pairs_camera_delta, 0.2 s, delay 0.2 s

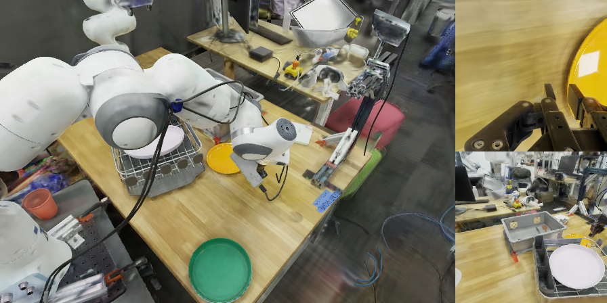R 74 71 1033, -26 39 88, -59 -79 18, 22. Camera 822, 0 -70 -71

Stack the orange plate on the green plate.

position x=-13 y=-5 z=+28 rotation rx=-1.0 ry=+0.9 rz=+1.2 grip=-1
